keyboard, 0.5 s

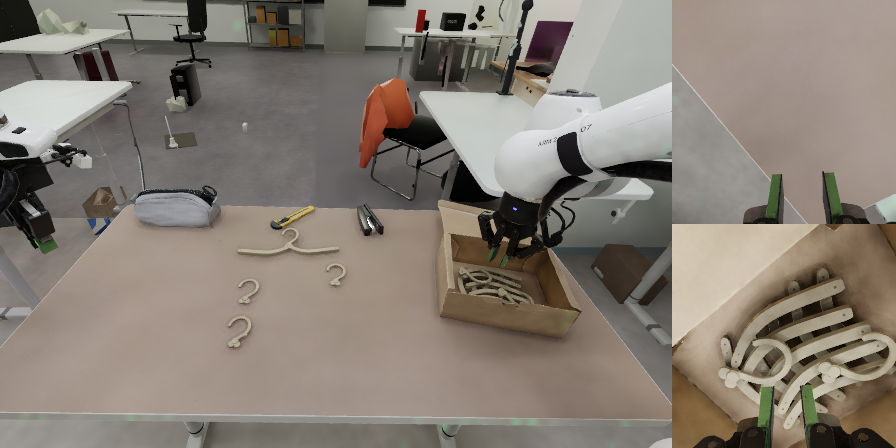R 364 481 528, 0 100 0, 69 0 -73, 17. L -503 394 447, 0 100 0, 86 0 -50, 29. Camera 577, 2 60 80, 100 -3 0

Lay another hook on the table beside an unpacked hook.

R> a1 f13 w1 L> x1
